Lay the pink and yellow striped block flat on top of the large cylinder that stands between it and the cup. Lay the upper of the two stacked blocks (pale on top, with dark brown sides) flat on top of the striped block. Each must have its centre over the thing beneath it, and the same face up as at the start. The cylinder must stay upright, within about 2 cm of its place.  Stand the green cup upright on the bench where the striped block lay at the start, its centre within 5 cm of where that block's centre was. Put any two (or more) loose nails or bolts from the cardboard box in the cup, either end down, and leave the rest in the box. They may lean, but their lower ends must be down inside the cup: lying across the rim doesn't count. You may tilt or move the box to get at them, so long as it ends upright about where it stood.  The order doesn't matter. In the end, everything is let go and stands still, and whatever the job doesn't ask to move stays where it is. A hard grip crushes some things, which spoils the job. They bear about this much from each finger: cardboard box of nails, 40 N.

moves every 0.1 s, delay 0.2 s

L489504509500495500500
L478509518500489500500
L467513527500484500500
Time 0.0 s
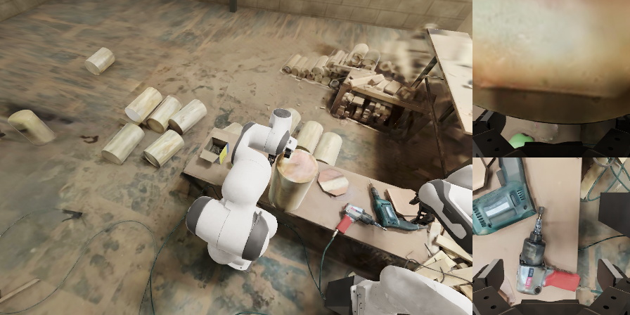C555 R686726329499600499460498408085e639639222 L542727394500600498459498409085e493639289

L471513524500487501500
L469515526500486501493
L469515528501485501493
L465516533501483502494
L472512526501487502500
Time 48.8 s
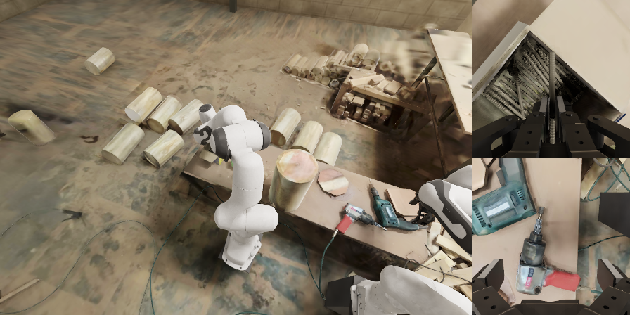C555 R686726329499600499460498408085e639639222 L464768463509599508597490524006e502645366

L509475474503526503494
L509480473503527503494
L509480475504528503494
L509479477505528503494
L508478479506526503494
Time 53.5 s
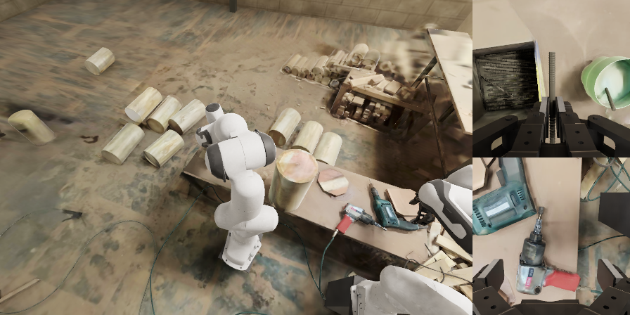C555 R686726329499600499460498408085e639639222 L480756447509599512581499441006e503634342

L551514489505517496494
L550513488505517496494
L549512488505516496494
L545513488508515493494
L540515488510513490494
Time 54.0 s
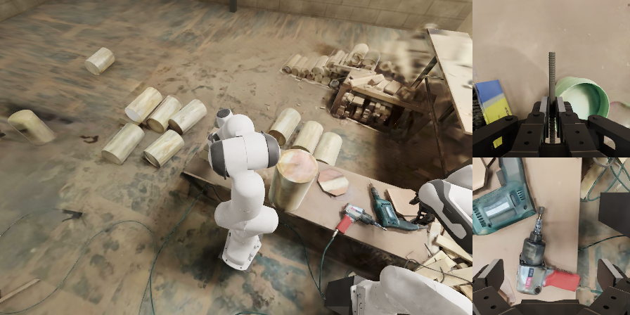C555 R686726329499600499460498408085e639639222 L498762445516598512566498425006e505634343

L526511489508509492494
L512511490510505490494
L503510492512502487494
L498508493514501483494
L493508491515500482494
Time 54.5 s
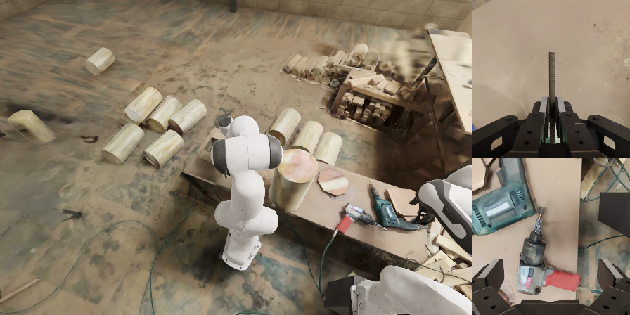C555 R686726329499600499460498408085e639639222 L508766443532592521558499418006e506634343

L491505490515501481494
L494502491515501479494
L496502492514501480494
L497502493513501481494
L499502494511501484494
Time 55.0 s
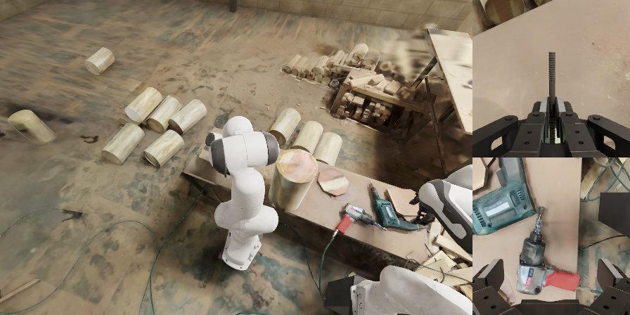C555 R686726329499600499460498408085e639639222 L504769441551578537558500419006e504635346

L500503495510501485494
L501503495510501486494
L501503496510501486494
L501502497509501488494
L501500499506500491494
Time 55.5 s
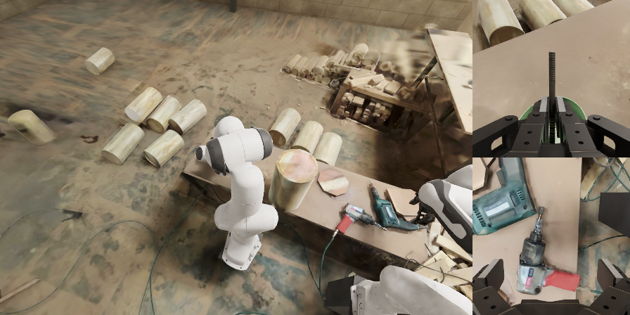C555 R686726329499600499460498408085e639639222 L502771439564563545557500418006e500637351

L502498501504500494494
L504495503503500496494
L505494503503500497494
L505494503503500497494
L505494502502500497494
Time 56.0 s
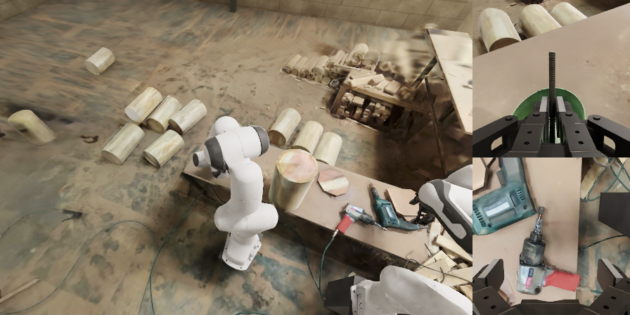C555 R686726329499600499460498408085e639639222 L502773438567558546557500418006e499639354

L504496501502500497494
L502497500
hold
hold
hold
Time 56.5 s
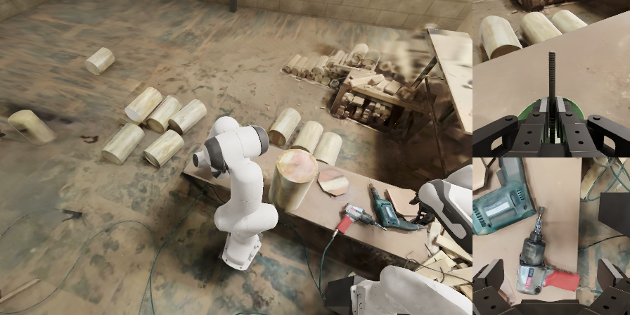C555 R686726329499600499460498408085e639639222 L503771439568555548557500418006e499639354

hold
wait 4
L501500500500500500514
L500500500500500500512
L500500500500500500512
hold
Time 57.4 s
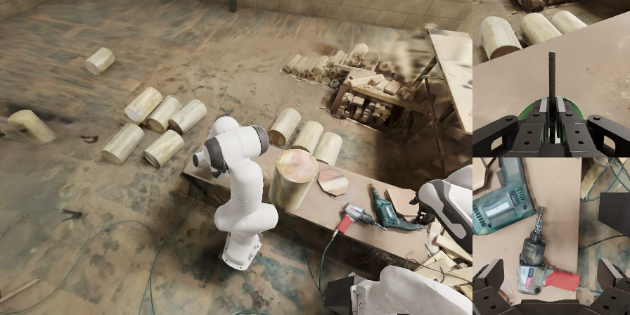C555 R686726329499600499460498408085e639639222 L503771439569555548557500418016e499639354

hold
hold
hold
hold
hold
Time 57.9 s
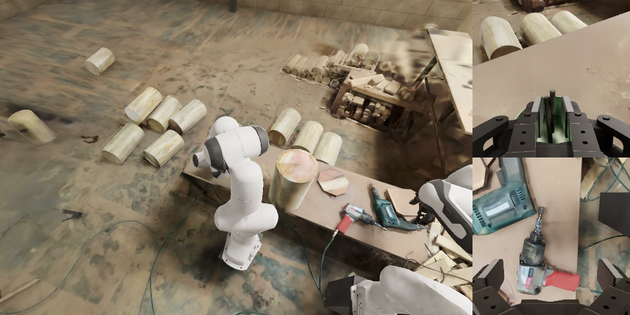C555 R686726329499600499460498408085e639639222 L503771439568555548557500418018e499638353

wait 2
L498491499499501502507
L497481498498501503507
L493480496496503505525
L488482494494504508520
L485487493493503510537
L485492494493503510528
L487495495494502510518
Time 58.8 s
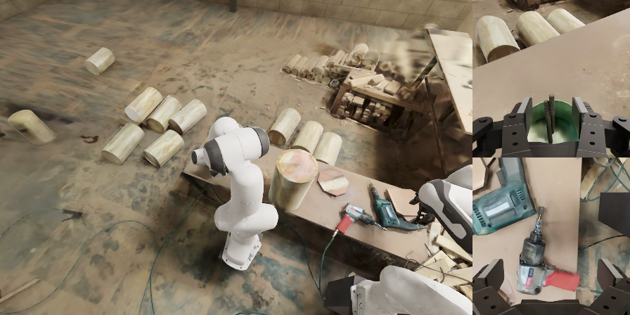C555 R686726329499600499460498408085e639639222 L501767438568559544554500416047e499637350

L487496495494502509528
L487497496494502510520
L486496496494503510519
L488496498495502508509
L490495501496500506500
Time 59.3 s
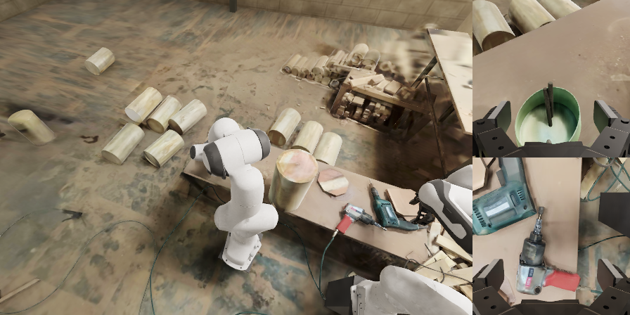C555 R686726329499600499460498408085e639639222 L498767435565566538550500414085e499636347

L492496502497499505500
L493497502497499504500
L494497502497499504500
L494497502498499504500
L495496502498499503500
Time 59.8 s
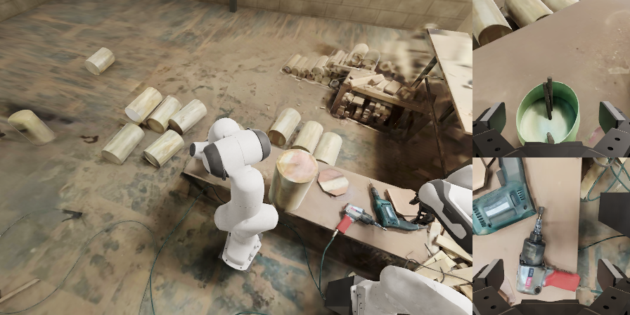C555 R686726329499600499460498408085e639639222 L497767435564568536549500413085e499635345

L497497501
L499498500
hold
hold
L501502499
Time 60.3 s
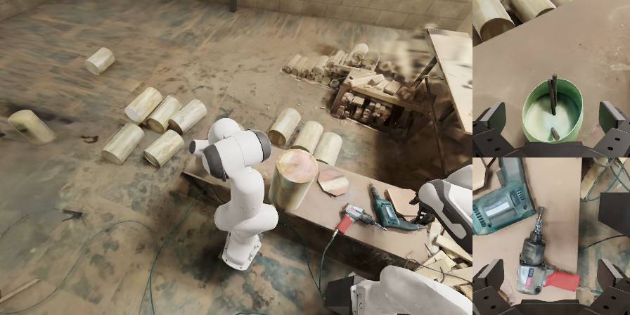C555 R686726329499600499460498408085e639639222 L495765436561571535550500414085e499635344

L501502499
L501502499
L501502499
L501502499
L501502499
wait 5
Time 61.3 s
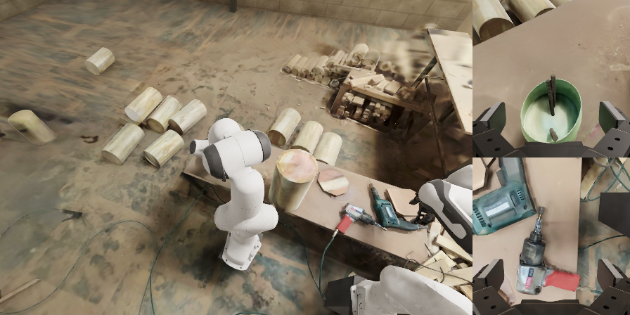C555 R686726329499600499460498408085e639639223 L496766435562571535550499413085e499635344

R507507511500494499489
R515513523500488498489
R517515526500486498492
R522519533500483498490
R525521539500481498490
R523517536500482498493
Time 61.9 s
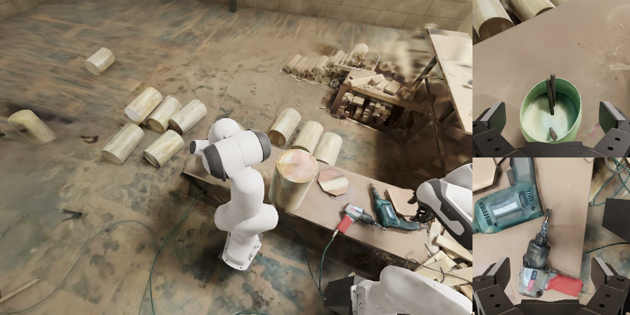C555 R689729334501600500470500405071e641637228 L496766435561571535550499413085e499635344

R524518538499481497489
R525519540499480497489
R522516537500483497489
R524518539500482497487
R526520541500480497490
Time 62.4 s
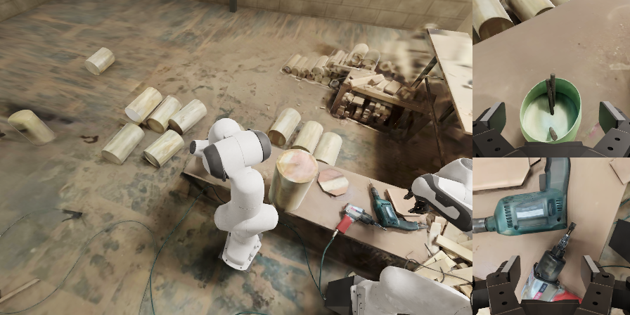C555 R696736345504600501491501400053e648633241 L496766435561571535550499413085e499635344

R523517536500482497493
R524519538500481497489
R526520541500480497489
R523517537500482497492
R525519539500482497490
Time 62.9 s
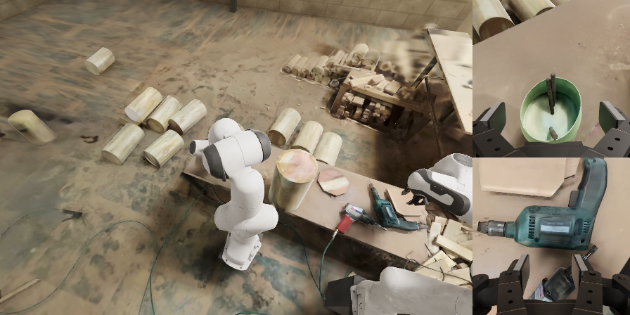C555 R703742356506600503512502401032e655631255 L495766435561571535550499414085e499635344

R526520542500480496490
R523518538500482496492
R524519539500482496489
R524519538500482496489
R523517537500483497489
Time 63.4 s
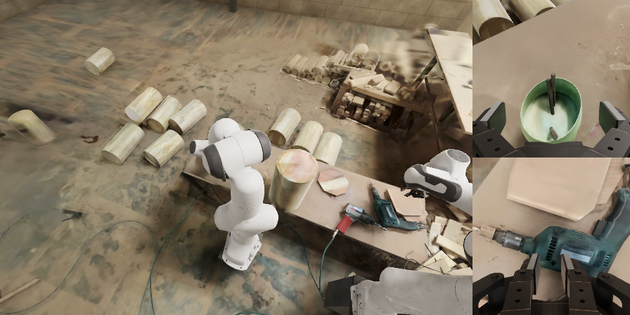C555 R710748367508600504532502405021e660632268 L495766435561571535550499414085e499635344

R518513529500487497500
R516511527501489498490
R514509524501490498490
R513508523501490498493
R512507521501491498500
